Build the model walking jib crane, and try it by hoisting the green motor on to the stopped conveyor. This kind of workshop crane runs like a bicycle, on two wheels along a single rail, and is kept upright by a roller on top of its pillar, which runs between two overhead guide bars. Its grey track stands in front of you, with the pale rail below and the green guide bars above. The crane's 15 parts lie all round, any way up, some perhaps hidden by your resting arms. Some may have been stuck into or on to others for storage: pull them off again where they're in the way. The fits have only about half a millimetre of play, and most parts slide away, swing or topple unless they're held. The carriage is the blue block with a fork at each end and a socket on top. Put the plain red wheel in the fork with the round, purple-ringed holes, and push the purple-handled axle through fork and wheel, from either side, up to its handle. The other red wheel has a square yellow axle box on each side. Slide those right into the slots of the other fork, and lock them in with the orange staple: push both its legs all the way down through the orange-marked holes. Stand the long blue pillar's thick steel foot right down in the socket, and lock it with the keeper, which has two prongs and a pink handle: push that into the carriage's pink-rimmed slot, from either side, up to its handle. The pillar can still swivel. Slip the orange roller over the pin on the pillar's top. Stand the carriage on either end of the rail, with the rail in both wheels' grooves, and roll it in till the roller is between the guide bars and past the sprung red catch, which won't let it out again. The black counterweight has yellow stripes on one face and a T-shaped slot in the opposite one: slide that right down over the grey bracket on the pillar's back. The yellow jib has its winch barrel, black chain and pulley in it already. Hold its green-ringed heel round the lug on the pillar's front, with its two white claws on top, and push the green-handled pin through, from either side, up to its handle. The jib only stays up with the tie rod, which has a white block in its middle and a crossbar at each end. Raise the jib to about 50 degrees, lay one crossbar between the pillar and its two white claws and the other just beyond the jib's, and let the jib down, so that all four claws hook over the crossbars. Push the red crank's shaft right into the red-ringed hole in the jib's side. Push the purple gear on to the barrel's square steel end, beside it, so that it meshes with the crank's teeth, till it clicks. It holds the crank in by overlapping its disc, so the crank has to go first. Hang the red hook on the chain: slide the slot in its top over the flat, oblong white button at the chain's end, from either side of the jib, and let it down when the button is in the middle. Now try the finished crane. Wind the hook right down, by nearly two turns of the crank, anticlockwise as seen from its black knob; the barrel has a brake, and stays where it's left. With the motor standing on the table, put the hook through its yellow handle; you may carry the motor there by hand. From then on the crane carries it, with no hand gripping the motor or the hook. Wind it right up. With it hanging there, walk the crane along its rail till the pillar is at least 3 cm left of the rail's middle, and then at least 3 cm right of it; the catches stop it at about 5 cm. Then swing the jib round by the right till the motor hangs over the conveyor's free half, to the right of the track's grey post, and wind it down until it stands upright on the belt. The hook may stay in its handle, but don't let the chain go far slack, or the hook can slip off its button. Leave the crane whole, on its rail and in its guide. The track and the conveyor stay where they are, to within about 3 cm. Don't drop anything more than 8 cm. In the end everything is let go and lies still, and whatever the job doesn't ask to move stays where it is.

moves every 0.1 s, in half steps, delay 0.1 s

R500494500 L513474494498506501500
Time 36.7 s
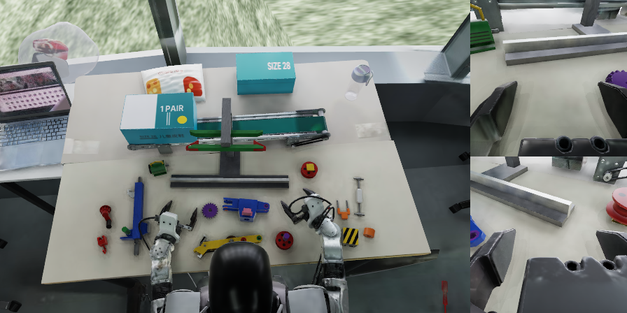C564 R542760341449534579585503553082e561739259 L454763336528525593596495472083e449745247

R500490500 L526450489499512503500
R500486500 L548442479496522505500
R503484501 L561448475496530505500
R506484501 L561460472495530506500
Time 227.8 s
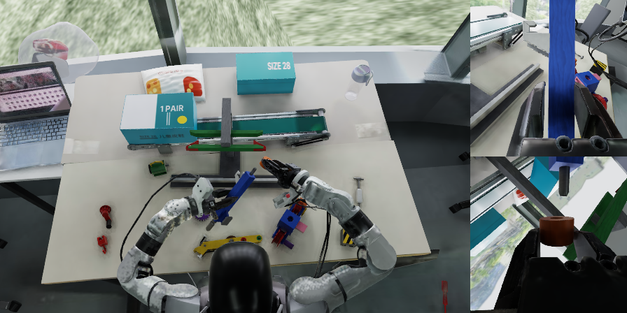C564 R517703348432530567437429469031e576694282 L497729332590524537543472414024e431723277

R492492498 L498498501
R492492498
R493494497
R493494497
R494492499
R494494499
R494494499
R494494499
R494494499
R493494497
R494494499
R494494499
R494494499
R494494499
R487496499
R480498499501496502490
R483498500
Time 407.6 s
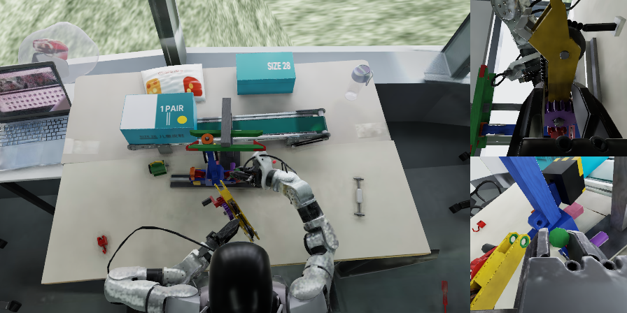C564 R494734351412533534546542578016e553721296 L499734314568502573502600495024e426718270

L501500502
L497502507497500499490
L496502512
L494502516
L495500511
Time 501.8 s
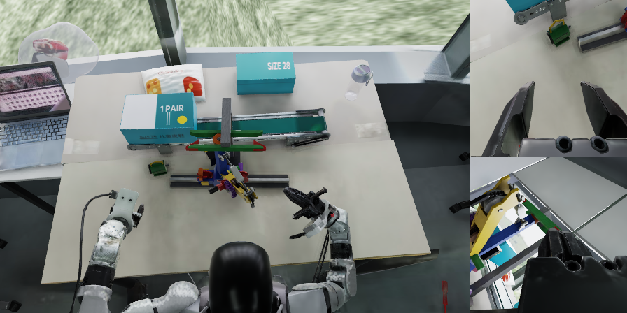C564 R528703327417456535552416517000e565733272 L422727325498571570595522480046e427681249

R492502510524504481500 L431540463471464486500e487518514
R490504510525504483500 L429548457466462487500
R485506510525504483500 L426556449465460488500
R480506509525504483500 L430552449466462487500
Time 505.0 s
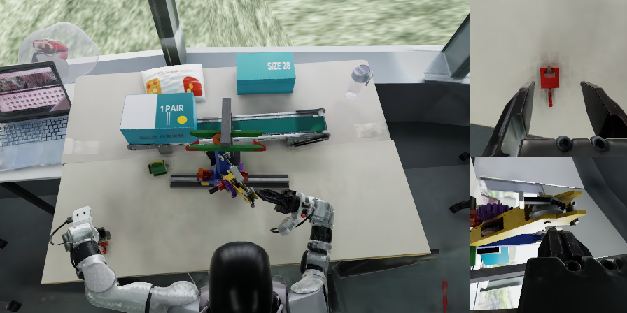C564 R511708327406475522522404481000e551736284 L393758305496598520594497535046e422697268

R503492501 L487498485496498505500
R503492501 L486498483496496505500
R503492501 L487500485495496503500
R503492501 L484500484495496503500
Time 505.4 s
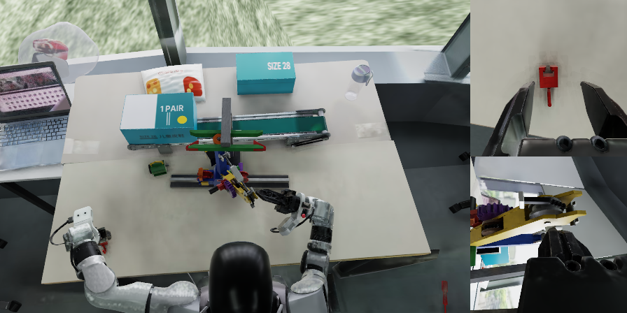C564 R511708327406475522521404481000e551736284 L393757306496598520594497535046e422697267

R501492502 L483500483495496506500
R501492502 L485502481493498505500
R501494502 L487502482493498505500
R503494501 L485502481493496505500
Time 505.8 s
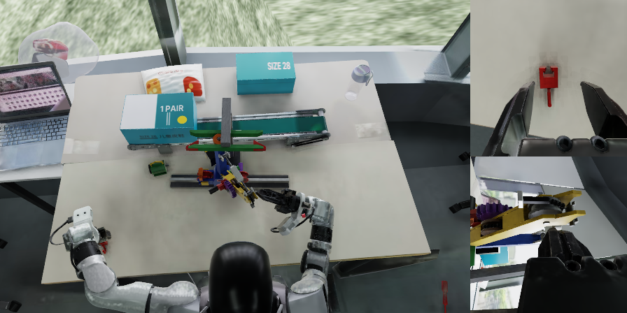C564 R511708327406475522521404481000e551735284 L393757306496598520594497535046e422697268

R503494501 L485502481495496506500
R503494501 L486502483495496503500
R503494501 L487502485495496503500
R503494501 L486500483496496505500
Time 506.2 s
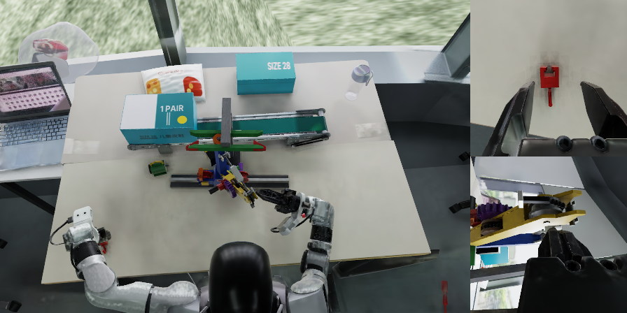C564 R511708328406475522521404481000e551735284 L393757306496598520594497535046e422697268

R503494501 L486502483493498505500
R503494501 L489502484495498503500
R500494500 L484500484496496505500
L484502480495496506500
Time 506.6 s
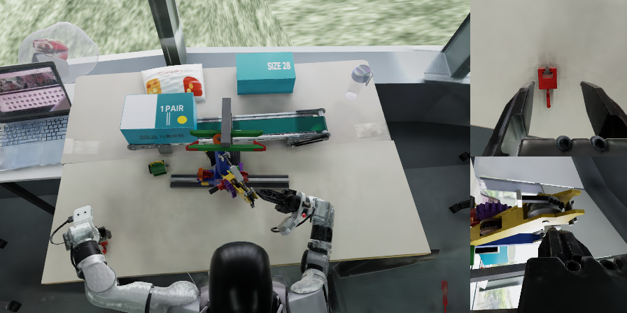C564 R511708328406474522522404481000e551735284 L393757306496598520594497535046e422697268

L486498483496496505500
L486498483495496503500
L486500483495496503500
L485500481495496503500
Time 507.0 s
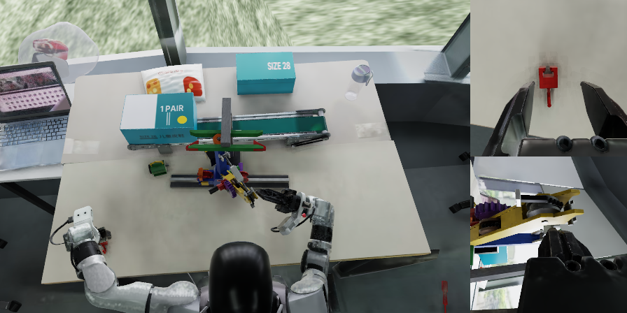C564 R511708328406474522522404481000e551735284 L393757306496598520594497535046e422697267

L486502483495498506500
L485502481495496506500
L486502483493496505500
L486500483495496503500
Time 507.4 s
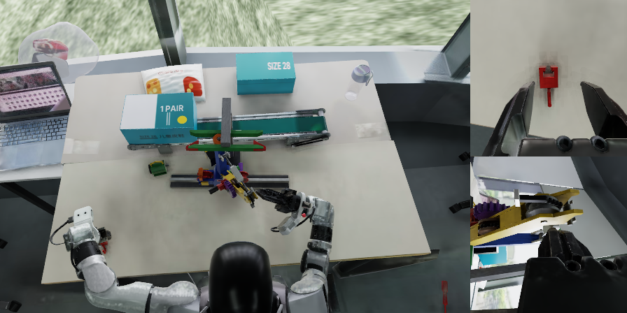C564 R511707328406474522522404481000e551735284 L393757306496598520594497535046e422697268

L483500483496496505500
L485500481496496505500
L486500483496498505500
L487498485495498503500
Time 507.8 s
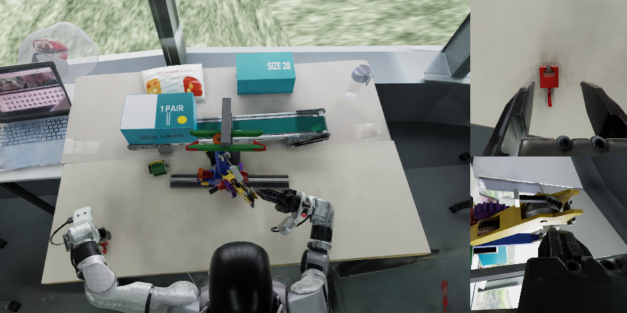C564 R511707328406474522522404481000e551735284 L393757306496598520594497535046e422697267

L486500483495496503500
L483500483493496505500
L485502481493496505500
L484502480495496506500
